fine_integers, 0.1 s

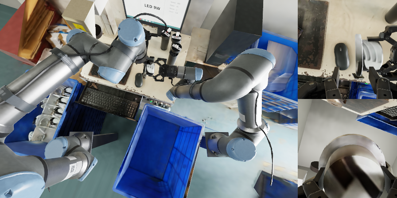R 472 -1 185, 14 99 -5, -93 12 -36, 80. L 452 42 289, 26 -3 -96, -16 -99 -1, 48. Camera 102 0 868, 24 0 -97, 0 -100 0
47190,-93,18469,-13180,10534,8066,7958,45190,4232,28918,30907,-2495,4180,4791

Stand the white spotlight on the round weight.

47428,-118,18359,-12988,10604,8095,3954,45305,3705,29039,30902,-2526,4176,4818
